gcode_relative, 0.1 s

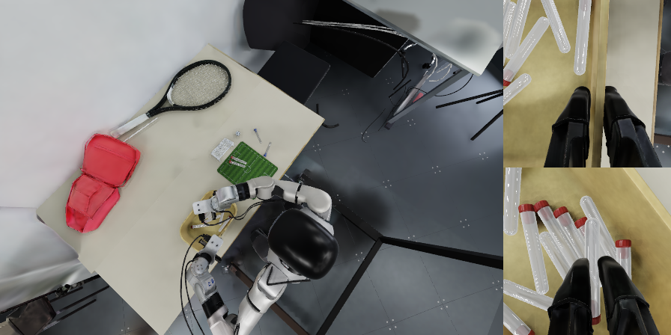R 319 110 42, 30 33 -90, 78 -63 2, 10. L 210 190 50, 12 -54 -83, -99 -8 -9, 5. Camera 162 23 880, 15 -19 -97, -79 -61 0

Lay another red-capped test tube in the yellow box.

T1 G91 G1 X0.2 Y-0.9 Z-0.3 A0.0 B-0.2 C-0.3 S22.7
T2 G91 G1 X0.0 Y0.0 Z0.0 A0.0 B0.0 C0.0 S0.0
